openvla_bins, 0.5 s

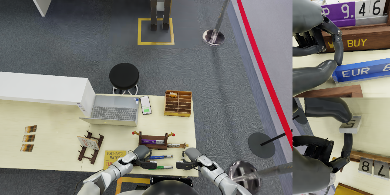R 256 417 1313, -34 46 82, -5 -88 47, 19, tips 66 97 112, 64 117 141, 46 91 76, 21 106 83, 1 113 79. L 25 407 1303, 43 52 74, -38 84 -38, 0, tips 58 -117 75, 55 -127 120, 32 -104 59, 13 -114 66, -8 -116 61. Camera 1385, 0 -47 -88

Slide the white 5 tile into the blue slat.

127 127 127 129 128 128 0 126 131 121 127 125 126 128 128 128 128 128 128 128 128 128 128 128 128 128 128 128 0 128 128 128 128 128 128 128 128 128 128 128 128 128 128 128
